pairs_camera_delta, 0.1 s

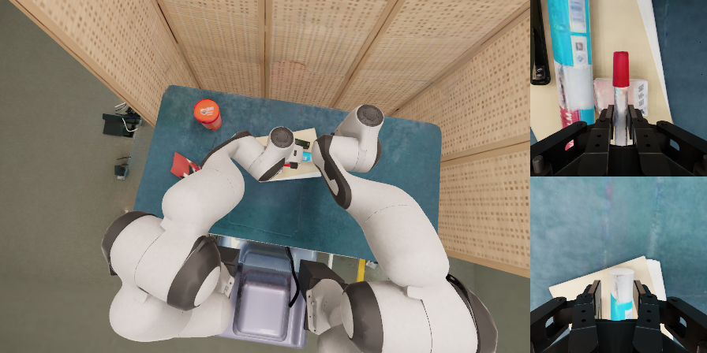R 272 -107 882, 0 16 99, -15 98 -16, 36. L 48 -61 950, 0 16 99, -15 98 -16, 14. Camera 1003, 0 -16 -99

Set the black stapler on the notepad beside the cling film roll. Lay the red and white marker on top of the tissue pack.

R: position x=+0 y=+0 z=+0 rotation rx=+0.0 ry=+0.1 rz=+0.0 grip=+1 | L: position x=+6 y=+3 z=+19 rotation rx=-0.1 ry=+0.0 rz=+0.2 grip=-14
